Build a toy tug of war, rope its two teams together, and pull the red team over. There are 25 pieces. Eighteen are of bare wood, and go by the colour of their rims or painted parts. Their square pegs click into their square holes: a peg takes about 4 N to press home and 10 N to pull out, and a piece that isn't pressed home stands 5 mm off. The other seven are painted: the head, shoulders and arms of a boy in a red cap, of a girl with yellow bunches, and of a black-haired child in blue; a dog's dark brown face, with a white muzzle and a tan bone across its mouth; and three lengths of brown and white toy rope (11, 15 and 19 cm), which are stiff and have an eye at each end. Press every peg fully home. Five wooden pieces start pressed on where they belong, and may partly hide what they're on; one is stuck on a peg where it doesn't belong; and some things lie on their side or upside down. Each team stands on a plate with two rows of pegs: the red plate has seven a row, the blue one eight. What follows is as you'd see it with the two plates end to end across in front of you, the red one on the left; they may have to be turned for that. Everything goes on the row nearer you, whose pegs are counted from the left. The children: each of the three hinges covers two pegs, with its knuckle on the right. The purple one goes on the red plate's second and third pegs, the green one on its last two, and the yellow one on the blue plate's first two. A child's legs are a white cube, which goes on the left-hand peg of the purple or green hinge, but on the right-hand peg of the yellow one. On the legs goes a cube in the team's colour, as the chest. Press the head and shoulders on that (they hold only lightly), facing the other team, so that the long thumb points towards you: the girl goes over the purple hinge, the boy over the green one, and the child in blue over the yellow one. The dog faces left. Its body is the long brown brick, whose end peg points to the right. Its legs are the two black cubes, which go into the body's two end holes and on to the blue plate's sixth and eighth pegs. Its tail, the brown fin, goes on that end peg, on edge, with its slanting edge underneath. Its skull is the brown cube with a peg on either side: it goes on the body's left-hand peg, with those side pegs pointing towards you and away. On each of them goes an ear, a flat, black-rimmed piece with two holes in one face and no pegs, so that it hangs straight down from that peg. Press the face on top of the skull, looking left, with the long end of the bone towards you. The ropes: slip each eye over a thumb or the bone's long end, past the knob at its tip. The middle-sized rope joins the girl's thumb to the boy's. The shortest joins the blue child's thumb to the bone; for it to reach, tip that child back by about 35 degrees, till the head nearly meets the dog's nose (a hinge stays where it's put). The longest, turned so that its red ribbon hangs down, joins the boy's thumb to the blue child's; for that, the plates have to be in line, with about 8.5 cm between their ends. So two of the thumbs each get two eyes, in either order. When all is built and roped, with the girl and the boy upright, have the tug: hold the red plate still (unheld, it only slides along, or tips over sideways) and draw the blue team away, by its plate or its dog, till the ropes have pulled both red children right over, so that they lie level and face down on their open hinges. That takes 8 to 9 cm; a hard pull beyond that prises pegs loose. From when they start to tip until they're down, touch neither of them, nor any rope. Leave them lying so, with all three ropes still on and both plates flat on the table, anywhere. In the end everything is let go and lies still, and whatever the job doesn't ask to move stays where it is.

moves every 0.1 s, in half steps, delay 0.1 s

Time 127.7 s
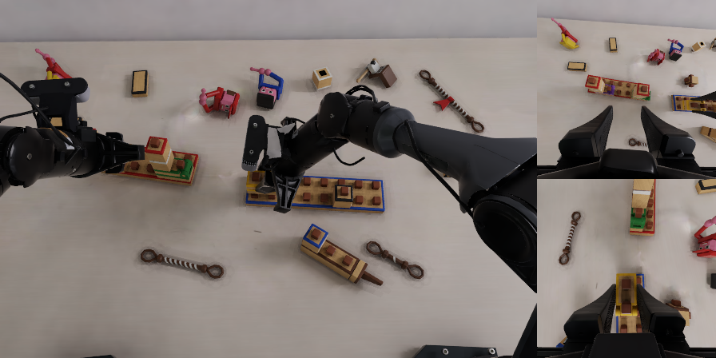C562 R495658334451587505508499600031 L438633332508584553600492496046

R496500499 L501478508509500497500
L501478508508500499500
L501478508508500499500
L501478508509500497500
R498502475499482503490 L503478508509500497500
R498506452499464503490 L501478508508502499500
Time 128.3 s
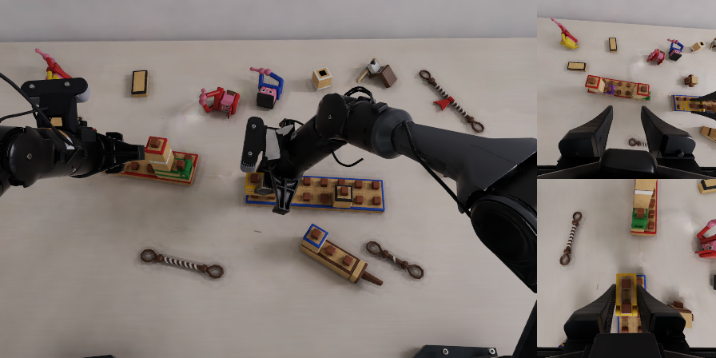C562 R494658333451587505506498600031 L438633332509584553600492496046

R499510454498468501490 L501478508508500499500
R502512468496480499490 L501478508508500499500
R502506482496492499490 L501478508508500497500
R502504489 L501478508509500497500
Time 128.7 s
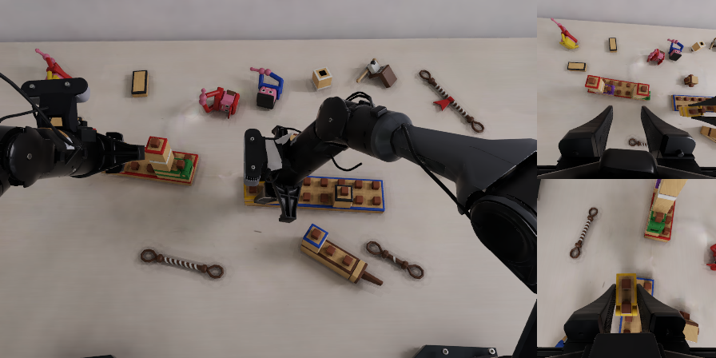C562 R494660329450586499493497600031 L438633332509584553600492496046

R503504490 L501478508508500497500
R503504490 L501478508508500499500
R505504490 L503478508509500497500
R503504490 L501478508508500497500
R503504490 L501478508508500499500
R503504490 L503478508508500499500
R505504490 L501478508509500497500
R505504490 L501478508509500497500
R504504492 L501478508508500497500
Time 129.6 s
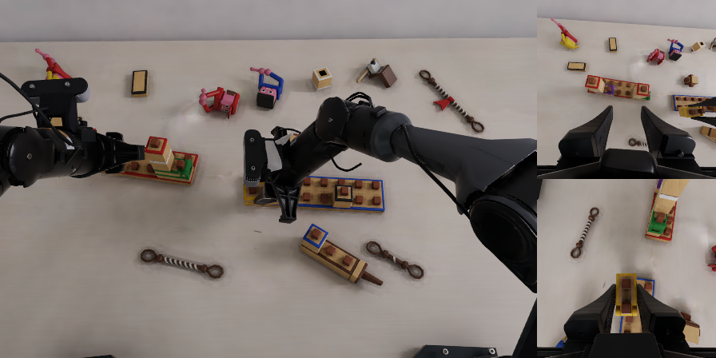C562 R494660328450586498493498600031 L438633332509584553600492496046

R504502492 L503478508508500499500
R502502493 L503478508508500499500
R502502493 L501478508508500497500
R502502495 L501478508508500497500
R504502494 L501478508509500497500
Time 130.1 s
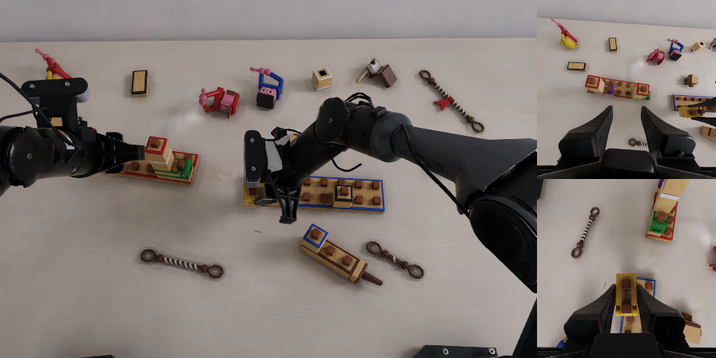C562 R494660328450586498493498600031 L438633332509584553600492496046

R504502494 L501478508510500499500
R502502495 L503478508508500499500
R502502493 L501478508508500497500
R502502493 L501478508509500497500
R502502495 L501478508509500497500
R506500513497516499490 L503478508508500499500
R510498528496534499490 L503478508508500499500
R509502526496530499490 L501478508508500497500
R507506519500518500490 L501478508509500497500
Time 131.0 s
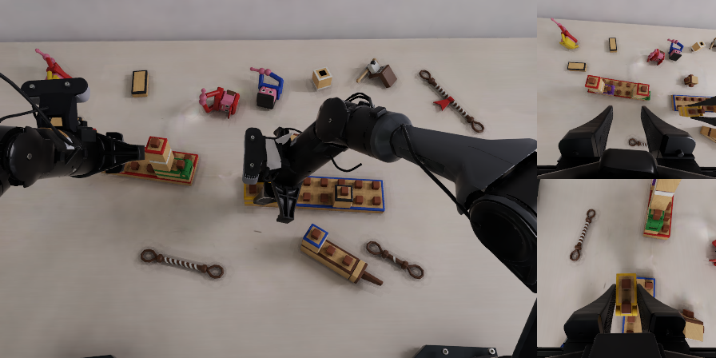C562 R494660330450586501504501600031 L438633332509584553600492496046

R505506509502506499490 L501478508509500497500
R506506506 L503478508508500499500
R506504504 L503478508508500499500
R506502504 L501478508508500497500
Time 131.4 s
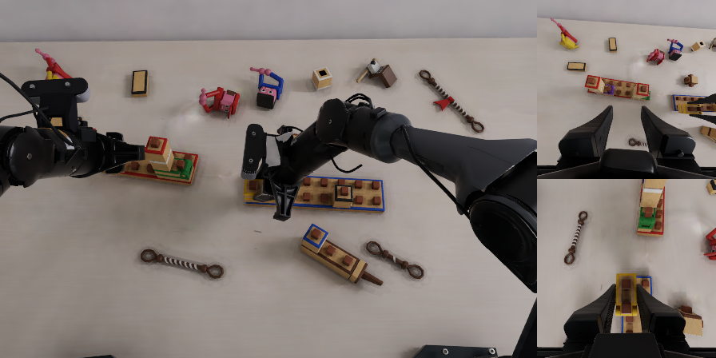C562 R494660331450586502505501600031 L438633332509584553600492496046

R506502504 L501478508509500497500
R506502504 L501478508508500497500
R506502504 L501478508508500499500
R505502502 L503478508508500499500
R506502504 L501478508508500497500
R503502503 L501478508509500497500
R503500503 L501478508508500497500
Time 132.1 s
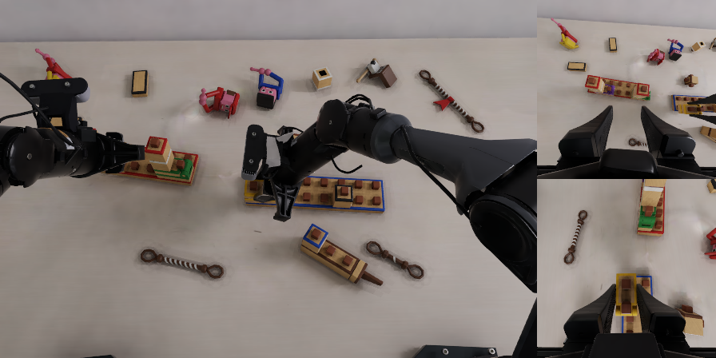C562 R494661331450587502505500600031 L438633332509584553600492496046

R503500503 L503478508508500499500
R503500503 L503478508508500497500
R503500503 L501478508508500497500
R503492508 L501478508508500497500
R502486512502504499490 L501478508508500497500
R499486511 L501478508508500497500
R499488509 L503478508510500499500
R500492506 L503478508508500499500
R501494504 L501478508508500497500
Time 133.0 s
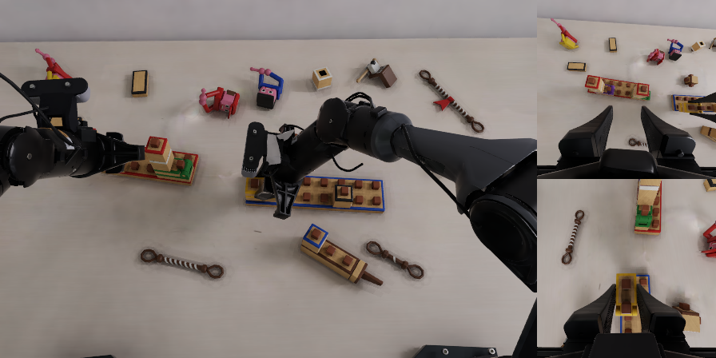C562 R495660332451587503507500600031 L438633332509584553600492496046

R501498504 L501478508509500497500
R499502504 L501478508508500497500
L503478508508500499500
L503478508508500497500
L501478508508500497500
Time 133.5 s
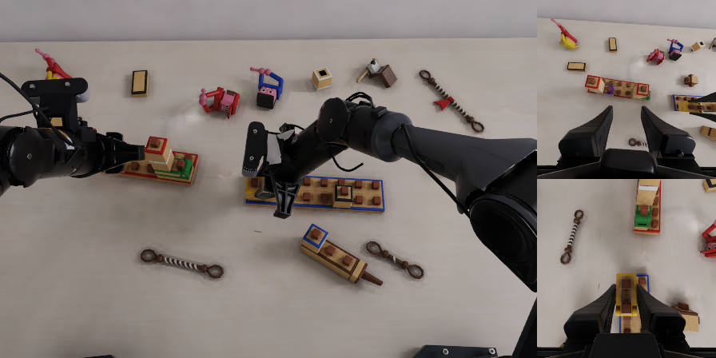C562 R495660332451587504507500600031 L438633332509584553600492496046

L501478508508500497500
L501478508508500499500
L501478508508500499500
L501478508508500497500
L501478508509500497500
L501478508508500497500
L503478508508500497500
L503478508508500497500
L501478508508500497500
L501478508508500497500
R497502497 L501478508508500497500
R494504496 L503478508508500497500
R496508495 L503478508508500497500
R496510495 L503478508508500497500
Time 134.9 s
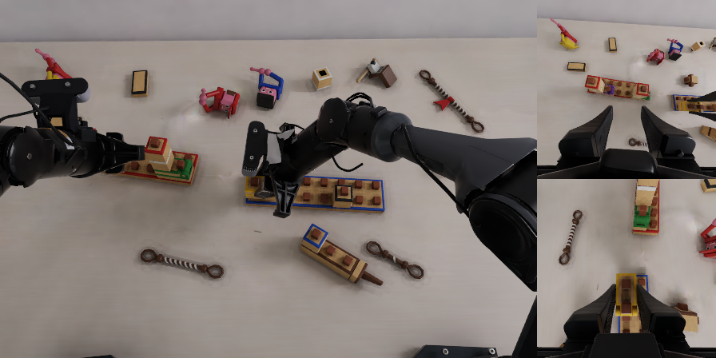C562 R495661333450587505508499600031 L438633332509584553600492496046

R495510493 L501478508508500497500
R495510493 L501478508508500497500
R497508492 L503478508508500499500
R497508492 L501478508508500499500
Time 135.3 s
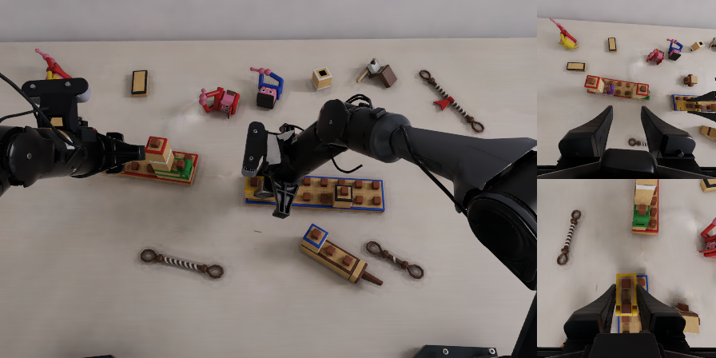C562 R494661333450586505508499600031 L439633332509584553600492496046

R499508492 L500478506508500499500
R499508492 L498480507508500497500
R499508492 L499480509508500497500
R499508492 L501482508508500499500
R499508492 L501482508508500499500
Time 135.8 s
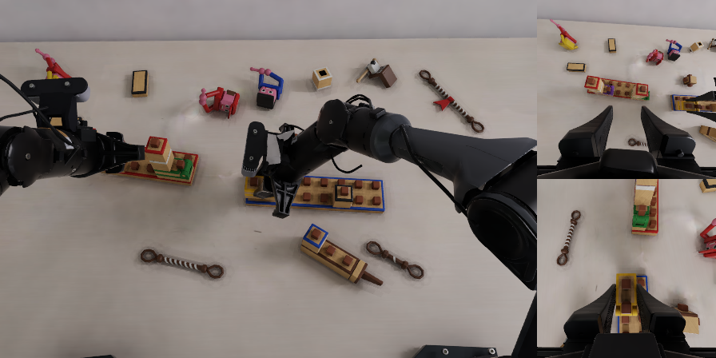C562 R494661333450586505508499600031 L439632332509584554600492495046

R499508492 L500482506508500499500
R500508494 L498482507508498499500
R501508496 L498482507508498499500
R501508496 L498482507508498497500
R501508496 L501482508506500498500
R501508496 L501482508506500500500
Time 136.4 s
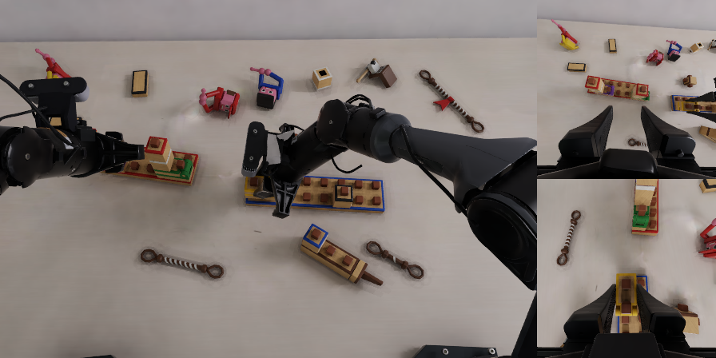C562 R494661333450586505508499600031 L439632332509584554600492496046

R501508496 L501484508506500500500
R501506496 L501484508506500500500
R501506496 L501482508508500497500
R501506496 L501482508508500497500
R501506496 L500484506506500500500
R501506496 L500484506506500500500
R504498499497482499490 L501484508506500500500
R505492502499468496490 L499482509508500499500
R504488492499472496490 L500484506506500498500
R507484485497484497490 L501484508506500498500
R506480481497494499490 L501484508506500500500
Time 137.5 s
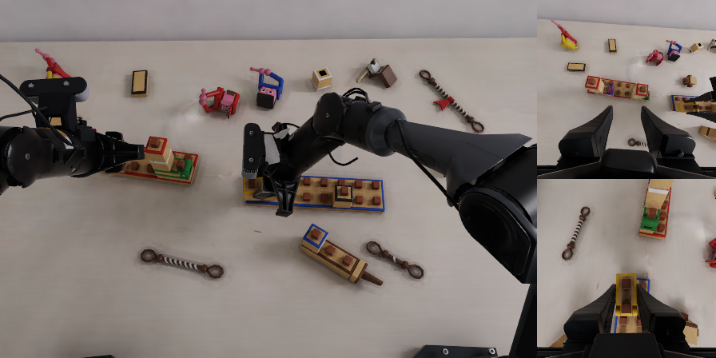C562 R494661332450587499496499600031 L439632332509584554600492496046

R506480481 L500484506506500500500
R506480481 L498484507506500500500
R506478481 L501484508506500498500
R504476480 L501482508506500498500
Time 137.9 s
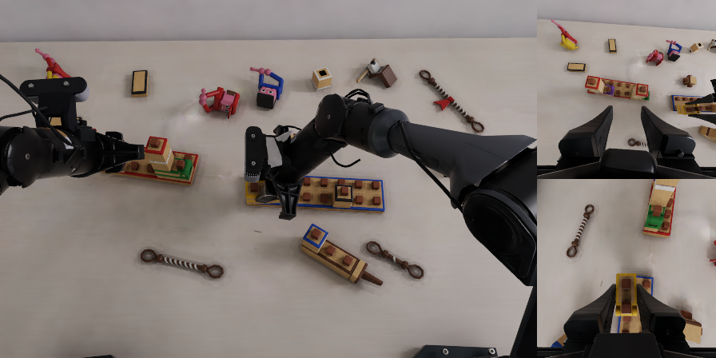C562 R495661330451587497495501600031 L439632332509584554600492496046

R504474480 L500482506506500500500
R500474483 L501484508506500500500
R499474492 L500484506506500500500
R497474499 L500484506506500498500
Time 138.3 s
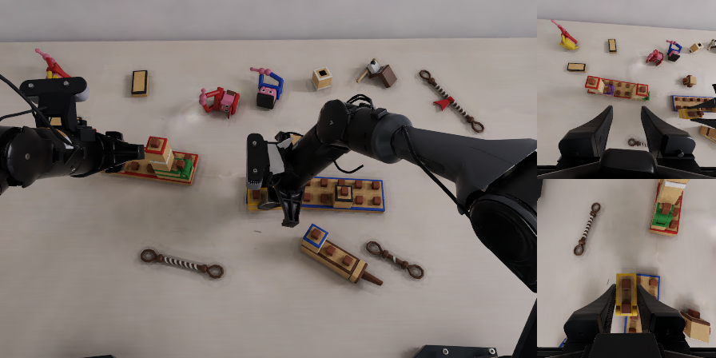C562 R496661326452588496494502600031 L439632332509584554600492496046

R499472503 L498484507506500498500
R499472503 L501484508506500500500
R497474503 L501484508506500500500
R498474505 L500484506506500500500
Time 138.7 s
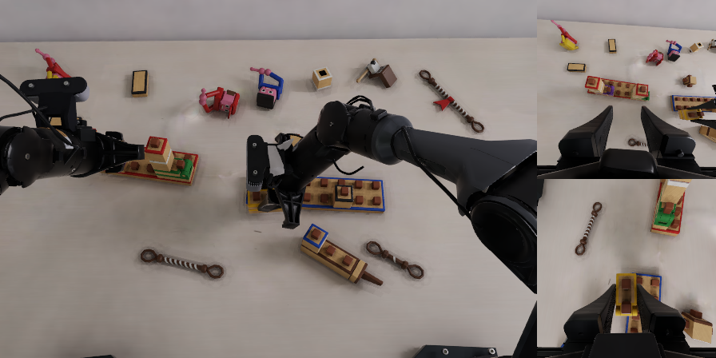C562 R496661326452588495494502600031 L439632332509584554600492495046

R498472505 L500484506506500498500
R498472505 L498484507506500498500
R498472505 L500484506506500500500
R498472505504500505490 L501484508506500500500
R498472505 L501484508506500498500
R498476505 L498484507506498498500
R497480503 L500484506506500500500
R497480503 L501484508506500498500
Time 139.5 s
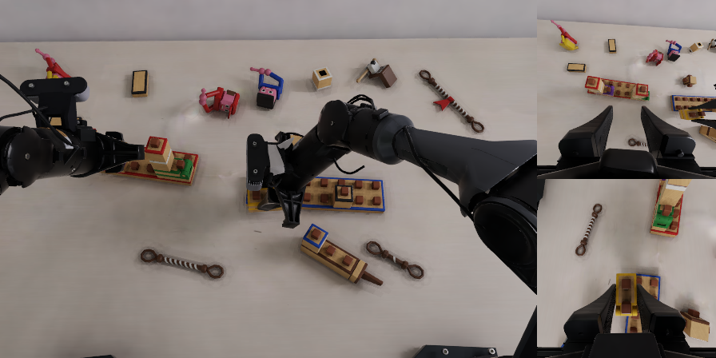C562 R496660326452587496494501600031 L439632332509584554600492495046

R497480503 L501484508506500500500
R497480503 L500484506506500500500
R497480503 L500484506506500498500
R496482501 L498484507506498498500
R496488501 L498484507506500498500
R497492503 L501484508506500498500
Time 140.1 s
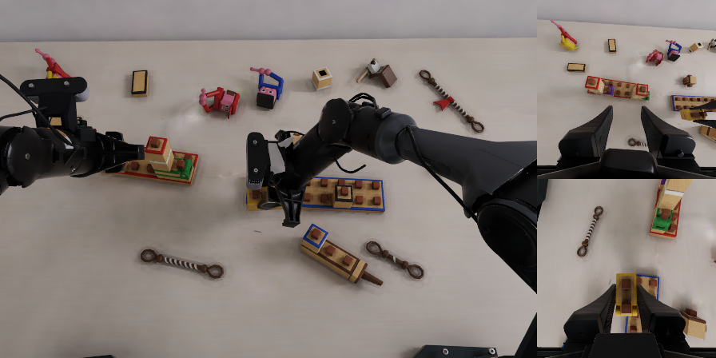C562 R495659326451587496494501600031 L439632332509584554600492495046

R499494503 L500484506506500500500
R499494503 L500484506506500500500
R497494503 L501484508506500500500
R496494501 L501484508506498498500
R497494503 L498484507506498498500
R497496503 L498484507506498498500
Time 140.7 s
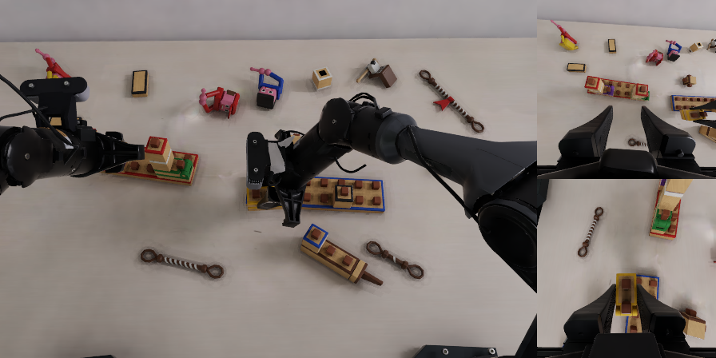C562 R495659326451587496494501600031 L439632332509584554600492495046

R499494503 L498484507506500500500
R497494503 L500484506506500500500
R497496503 L500484506506500500500
R497496503 L500484506506500500500
R498496518501510502490 L498484507506500498500
R498496532501520502490 L498484507506500498500
R497498539503524501490 L500484506506500500500
R498500543503522501490 L501484508506500500500
R502502535504514501490 L500484506506498500500
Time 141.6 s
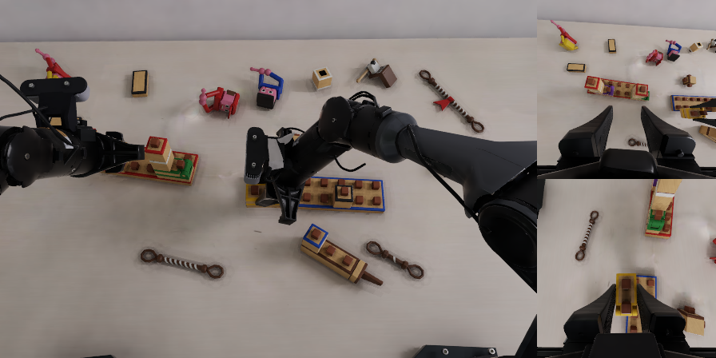C562 R495658328450587500502502600031 L439632332509584554600492495046

R502504525504508499490 L498484507506498498500
R504506518502506499490 L499484509506498498500
R503506516 L501484508506500500500
R503506516 L500484506506500500500
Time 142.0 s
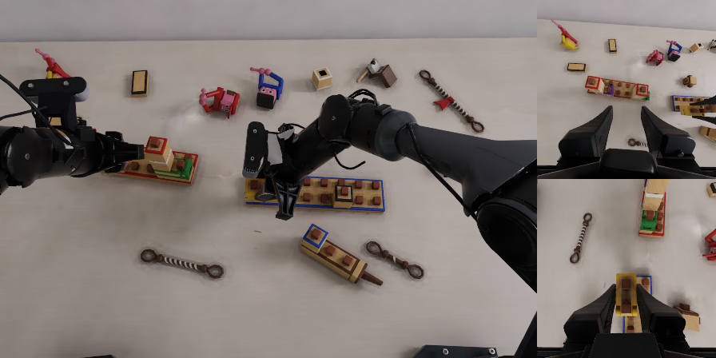C562 R495658330450587501504501600031 L439632332509584554600492496046

R503506516 L500484506506500500500
R503506516 L501484508506500498500
R501506516 L501484508506500498500
R501504516 L500484506506500500500
R502502512 L501484508506500500500
R501502510 L500484506506500500500
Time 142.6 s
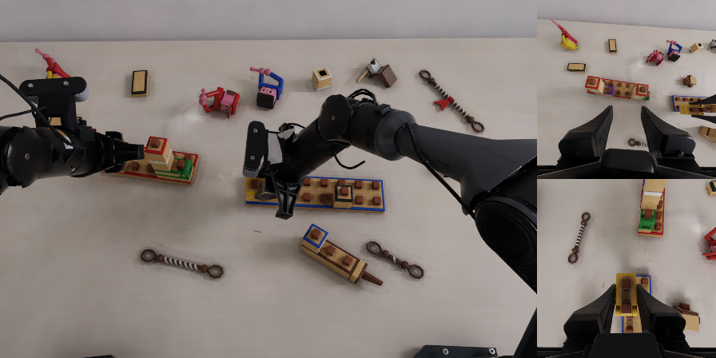C562 R495658330450587501505501600031 L439632332509584554600492496046

R501502510 L500484506506500498500
R501502510 L501484508506500498500
R501502510 L500484506506500500500
R501502510 L500484506506500500500
R501500508 L500484506506500500500
R500500506 L500484506506500498500
L501484508506500498500
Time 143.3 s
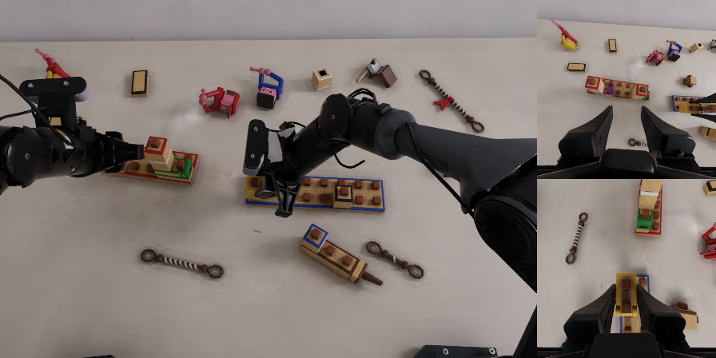C562 R495658331450587502506501600031 L439632332509584554600492496046

L501484508506500500500
L500484506506500500500
R497504499 L500484506506500500500
R493506498 L501484508506500498500
R493508498 L501484508506500498500
R494510496 L501484508506500500500
R496508495 L501484508506500500500
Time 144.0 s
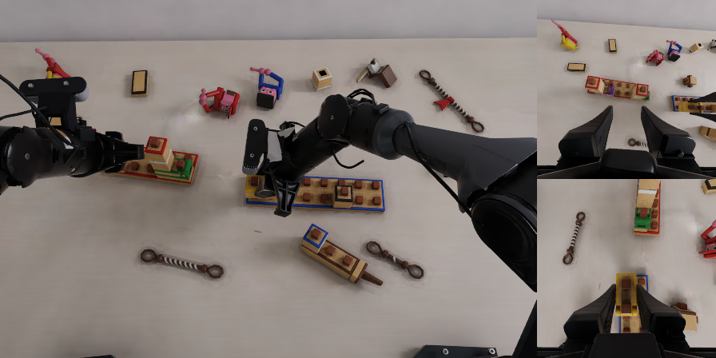C562 R495660332450587503507500600031 L439632332509584554600492496046

R496504495 L500484506506500500500
R495504493 L500484506506500498500
R495502493 L501484508506500498500
R495502493 L501484508506500500500
R495502491 L500484506506500500500
R495502491 L498484507506500500500
R495502493 L501484508506500498500
R495502493 L501484508506500498500
R495502493 L500484506506500500500
R495502491 L500484506506500500500
R495500491 L500484506506500500500
R495500493 L500484506506500498500
R498502494 L501484508506500498500
R498500494 L501484508506500500500
R498500494 L501484508506500500500
R497502492 L500484506506500500500
R497502491 L500484506506500498500
R494502489 L501484508506500498500
R496506489 L501484508506500500500
R496508489 L501484508506500500500
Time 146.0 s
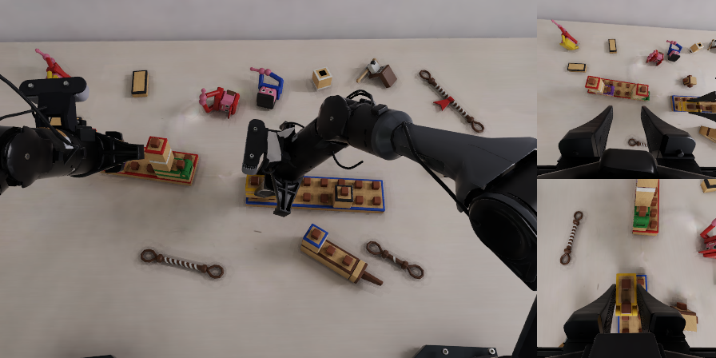C562 R495660333450587504507500600031 L439632332509584554600492496046

R497512491 L500484506506500500500
R499514490 L500484506506500498500
R498514488 L501484508506500498500
R499512490 L501484508506500500500
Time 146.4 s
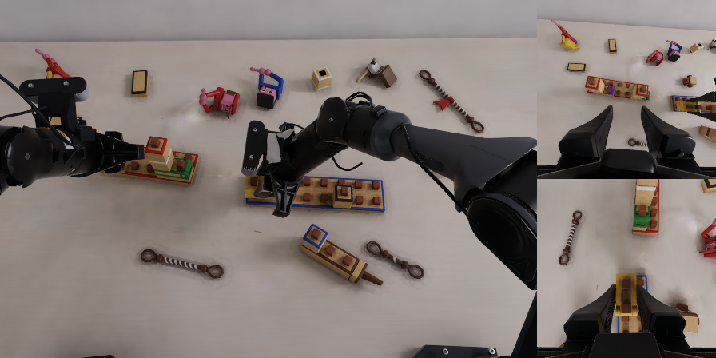C562 R495661333450587504507500600031 L439632332509584554600492496046

R499510490 L500484506506500500500
R499508490 L498484507506500500500
R499508490 L501484508506500498500
R499508490 L501484508506500498500
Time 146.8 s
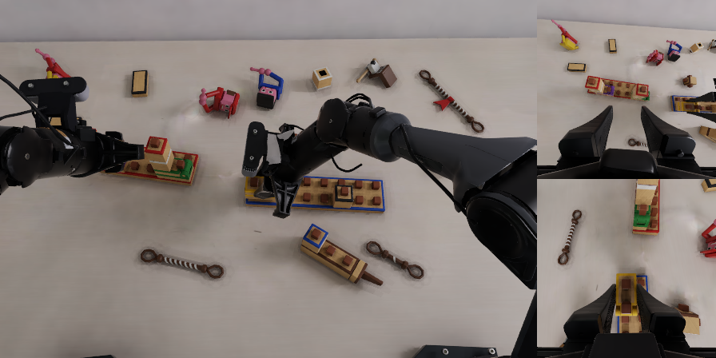C562 R494661333450586504507500600031 L439632332509584554600492496046

R499508490 L500484506506500500500
R499508490 L500484506506500500500
R499508490 L500484506506500500500
R499508490 L501484508506500498500
R499508490 L501484508506500498500
R501508489 L500484506506500500500
R501506491 L500484506506500500500
R502506493 L500484506506500500500
R502506493 L501484508506500498500
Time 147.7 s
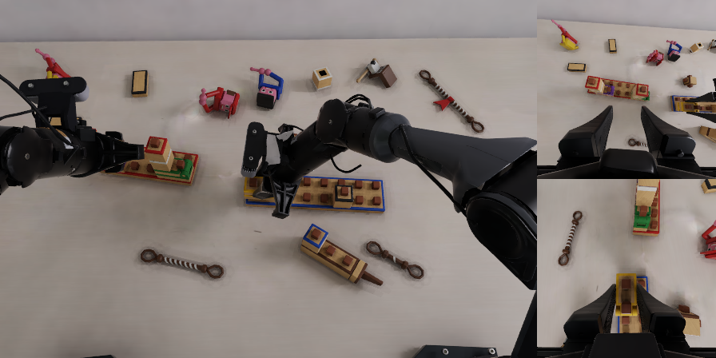C562 R494661332449586504507499600031 L439632332509584554600492496046

R501508491 L501484508506500498500
R502506493 L500484506506500500500
R502506493 L500484506506500500500
R501506491 L500484506506500500500
R501508491 L501484508506500498500
R502508493 L501484508506500498500
R503500497 L500484506506500500500
R503494503 L500484506506500500500
R503490497 L500484506506500500500
R504484492 L501484508506500498500
R503484490 L501484508506500498500
R503486490 L500484506506500500500
R502488493 L500484506506500500500
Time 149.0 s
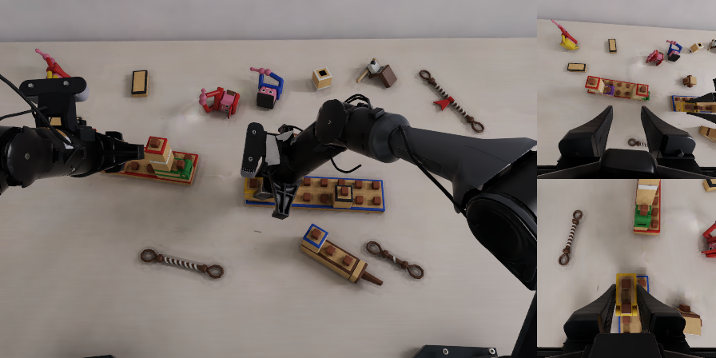C562 R494661332450587504507500600031 L439632332509584554600492496046

R501488497 L501484508506500500500
R501492497 L501484508506500498500
R501494497 L500484506506500498500
R501498497 L500484506506500500500
R501500497 L501484508506500500500
R501502496 L500484506506500500500
R502504495 L500484506506500498500
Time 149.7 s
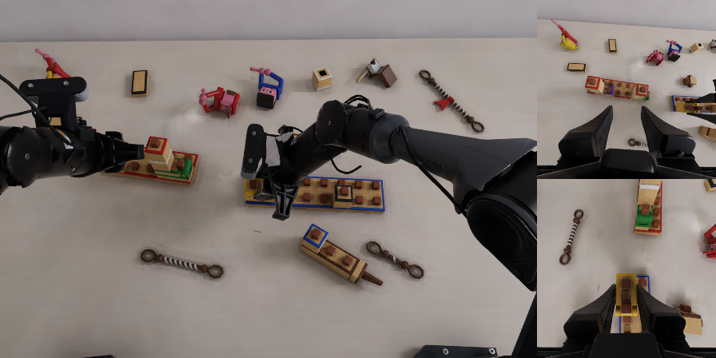C562 R494661332450587504507500600031 L439632332509584554600492496046

R502506495 L501484508506500498500
R502508495 L501484508506500500500
R503508497 L500484506506500500500
R502508495 L500484506506500500500
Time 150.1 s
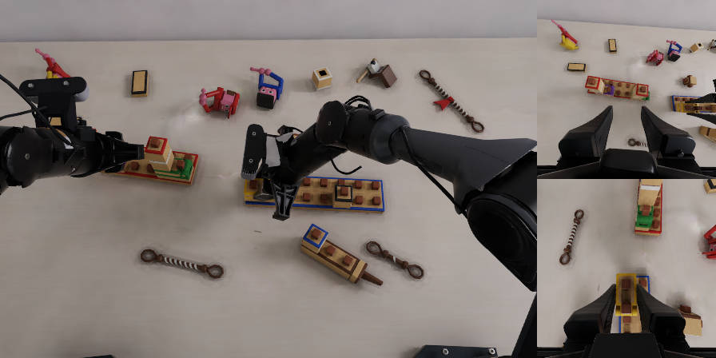C562 R494661332450586504506499600031 L439632332509584554600492496046

R502508495 L501484508506500498500
R503508497 L501484508506500498500
R503508497 L500484506506500500500
R503508497 L500484506506500500500
R502508495 L500484506506500500500
R502508495 L501484508506500498500
R503508497 L501484508506500498500
R501502497 L500484506506500500500
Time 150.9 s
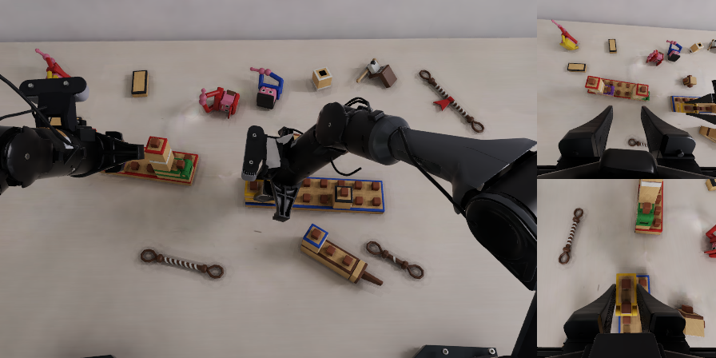C562 R494663331450587503507500600031 L439632332509584554600492496046

L500484506506500500500
L500484506506500500500
L501484508506500498500
R506518492495498498490 L500484506506500498500
R511538483491496493490 L500484506506500500500
R520560472485496488490 L501484508506500500500
R528582459480494484490 L501484508506500500500
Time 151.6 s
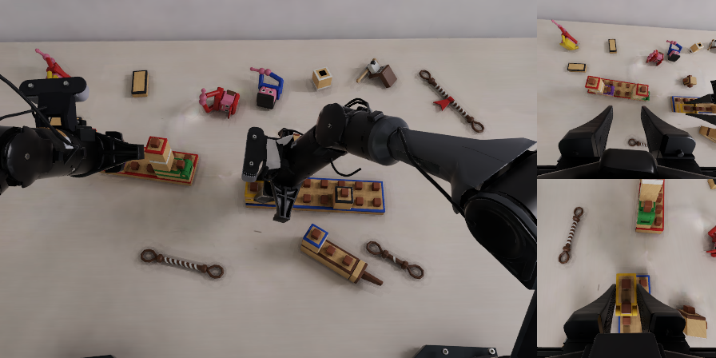C562 R494663331450587503506500600031 L439632332509584554600492496046

R533588455479494482490 L501484508506500498500
R537590447476494481490 L500484506506500498500
R534586450477494483490 L500484506506500500500
R532584453477494483490 L501484508506500500500
